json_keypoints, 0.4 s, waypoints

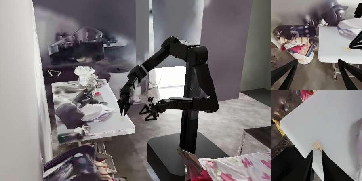R 537 119 40, 28 33 -90, 77 -63 1, 21. L 438 274 79, 93 1 -38, 1 -100 0, 99. Camera 972 1636 798, -31 -89 -34, -94 33 0
{"right": {"points": [503.8, 79.0, 147.9, 521.5, 132.0, 39.7, 553.3, 105.9, 40.0]}, "left": {"points": [327.2, 272.6, 124.3, 438.9, 214.5, 78.7, 437.4, 333.5, 78.8]}}

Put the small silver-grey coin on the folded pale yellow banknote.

{"right": {"points": [506.8, 82.6, 140.0, 528.8, 131.8, 31.7, 552.4, 112.3, 32.0]}, "left": {"points": [327.3, 272.8, 123.5, 439.1, 214.3, 78.1, 437.5, 334.1, 78.0]}}
